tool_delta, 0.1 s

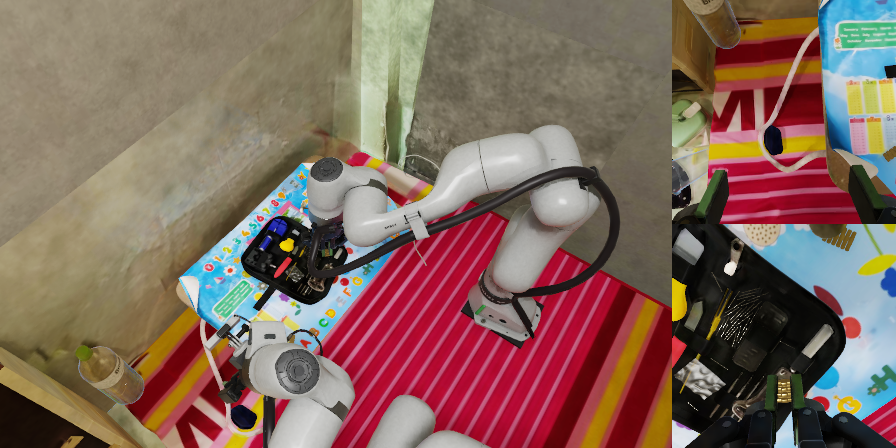R -30 1163 681, -2 100 1, 99 2 15, 14. L -205 1066 332, -42 86 28, 59 3 80, 91. Camera 1231, 0 84 55, 100 0 0

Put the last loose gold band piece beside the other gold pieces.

R433460490497498463487
